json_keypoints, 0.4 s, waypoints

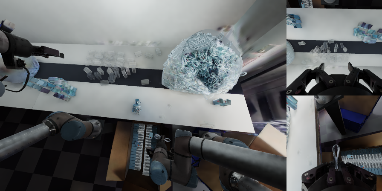R -9 -104 685, 34 -17 -92, -92 13 -37, 10. L 379 534 1087, 48 -1 -88, -1 100 -2, 88. Camera 82 12 1432, 31 8 -95, 10 -99 -5
{"right": {"points": [-50.6, -83.4, 795.4, 4.2, -106.2, 690.0, -23.2, -102.4, 679.1]}, "left": {"points": [321.7, 534.6, 1192.1, 378.7, 587.3, 1085.9, 379.8, 479.7, 1087.6]}}

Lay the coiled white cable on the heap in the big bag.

{"right": {"points": [116.3, -66.6, 863.0, 150.3, -88.2, 749.6, 130.7, -87.2, 745.3]}}
